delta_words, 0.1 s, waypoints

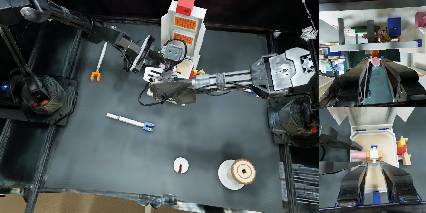R 49 704 411, 23 71 66, 95 0 -32, 25. L 26 707 446, 83 47 -30, 34 1 94, 23. Camera 802, 1 93 38, 100 -1 0

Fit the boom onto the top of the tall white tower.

R left 1 up 3 near 2 tipaway 0 open 1 L left 2 up 1 away 1 tipaway 0 open 1
